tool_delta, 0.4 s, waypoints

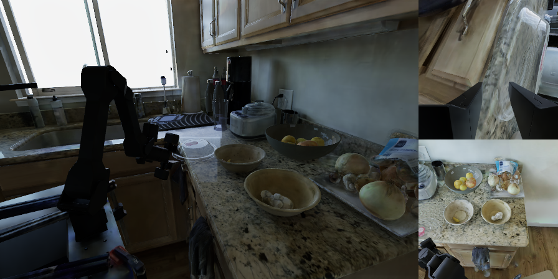R -148 384 791, 49 51 71, 28 -86 42, 27. Camera 397, -1 36 93, 100 3 0

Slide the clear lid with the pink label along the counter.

R500503513499499500501
